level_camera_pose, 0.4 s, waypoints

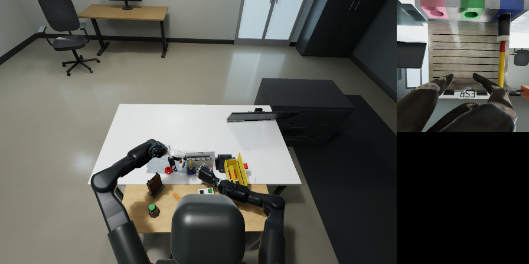R 56 1016 603, -7 28 96, -100 2 -8, 29, tips 5 97 177, 6 145 193, -8 97 125, -27 96 127, -46 98 126. L -74 854 502, 23 81 -54, 74 21 64, 36, tips 37 94 158, 40 153 167, 38 104 106, 57 107 99, 74 111 95. Camera 1144, 2 75 66, 100 -3 0
R514754401493528596400502492029t500500500i500500500m500500500r500500500l500500500 L481714376523581446574521564036t500500500i500500500m500500500r500500500l500500500

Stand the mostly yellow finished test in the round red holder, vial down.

R496757401474517595403500474035 L482713375523581447574521564035
